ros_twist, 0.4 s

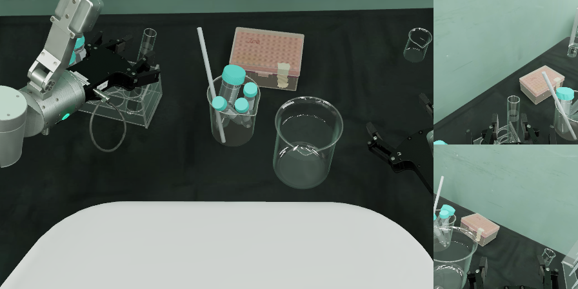R 505 -233 148, 93 35 -9, 36 -87 33, 71. L 620 127 148, 78 -53 -33, -58 -81 -7, 34. Camera -16 1 839, 57 1 -82, 1 -100 0

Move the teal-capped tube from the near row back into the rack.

right_twist: {linear: {x: 0.000, y: 0.000, z: 0.000}, angular: {x: 0.00, y: 0.00, z: 0.00}}
right_gripper: {position: 0.071}
left_twist: {linear: {x: -0.024, y: 0.017, z: 0.010}, angular: {x: 0.00, y: 0.00, z: 0.00}}
left_gripper: {position: 0.035}
